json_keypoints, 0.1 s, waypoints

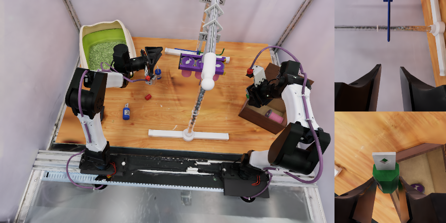R 285 -330 148, 43 35 -83, 69 -72 5, 31. L 466 91 215, 36 -93 -4, -1 4 -100, 31. Camera -193 27 921, 46 2 -89, 6 -100 1
{"right": {"points": [234.2, -372.4, 247.5, 267.6, -311.7, 146.2, 303.2, -348.6, 148.9]}, "left": {"points": [422.5, 202.9, 219.4, 465.8, 92.0, 189.6, 466.1, 90.2, 240.8]}}

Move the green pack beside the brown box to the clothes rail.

{"right": {"points": [327.2, -358.5, 226.1, 382.8, -300.0, 135.5, 406.4, -327.0, 139.7]}, "left": {"points": [421.8, 202.5, 218.6, 465.9, 91.9, 188.8, 466.2, 90.2, 240.7]}}
